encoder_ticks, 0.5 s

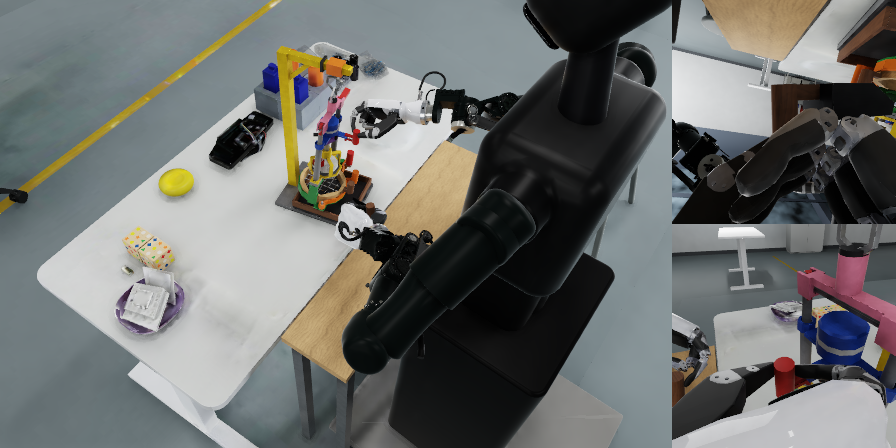R joints 29 -13 40 98 -85 -22 -32, 442 -7 254, 24 95 -22, 97 -24 0, 15, tips -15 126 190, -16 169 200, -26 128 150, -48 134 143, -69 139 137. L joints -21 40 -21 -118 75 35 34, 317 87 164, 19 -95 -24, 95 24 -20, 19, tips 57 136 191, 60 178 200, 60 135 146, 80 139 136, 101 145 128. Camera -145 775 1143, 40 -48 -78, -77 -64 0
2381,1895,2505,3159,1082,1795,1681,15,-15,126,190,-16,169,200,-26,128,150,-48,134,143,-69,139,137,1810,2504,1809,701,2906,2450,2435,19,57,136,191,60,178,200,60,135,146,80,139,136,101,145,128

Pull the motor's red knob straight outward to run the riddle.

2397,1906,2510,3132,1092,1804,1690,0,-15,126,190,-16,169,200,-26,128,150,-48,134,143,-69,139,137,1810,2504,1809,701,2906,2450,2435,0,57,136,191,60,177,200,60,135,146,80,139,136,101,145,128
